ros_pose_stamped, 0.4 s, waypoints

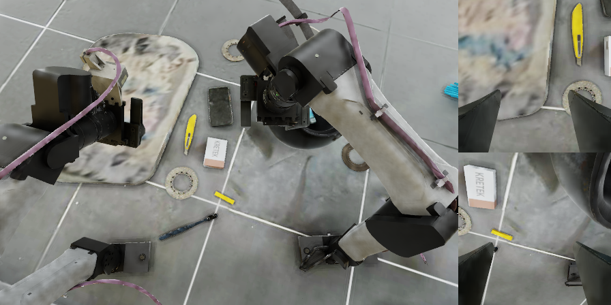R 290 -103 231, 29 0 -96, -3 -100 -1, 87. L 302 223 210, 63 -16 -76, -26 -97 0, 73. Camera 66 3 728, 30 -3 -95, -3 -100 2
right_pose: {position: {x: 0.2900, y: -0.1032, z: 0.2309}, orientation: {x: -0.989, y: 0.015, z: -0.146, w: 0.004}}
right_gripper: {position: 0.0865}
left_pose: {position: {x: 0.3015, y: 0.2227, z: 0.2103}, orientation: {x: 0.931, y: -0.122, z: 0.341, w: 0.043}}
left_gripper: {position: 0.0734}

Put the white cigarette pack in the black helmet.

right_pose: {position: {x: 0.2874, y: 0.0168, z: 0.1018}, orientation: {x: -0.988, y: 0.082, z: -0.129, w: -0.011}}
right_gripper: {position: 0.0869}
left_pose: {position: {x: 0.3017, y: 0.2227, z: 0.2101}, orientation: {x: 0.931, y: -0.121, z: 0.341, w: 0.043}}
left_gripper: {position: 0.0743}
